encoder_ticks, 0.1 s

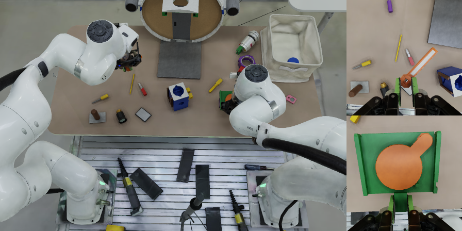R joints 27 -39 12 -164 6 130 34, 269 -209 80, 10 0 -100, -1 -100 0, 20. L joints -27 -37 -2 -145 7 125 -41, 383 216 237, 32 -3 -95, 13 -99 8, 20. Camera -245 18 1165, 42 2 -91, 2 -100 -1
2353,1608,2190,177,2121,3529,2435,20,1742,1623,2020,395,2128,3468,1580,20

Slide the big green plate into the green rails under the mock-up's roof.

2350,1606,2191,249,2118,3452,2441,0,1742,1623,2020,395,2128,3468,1580,0
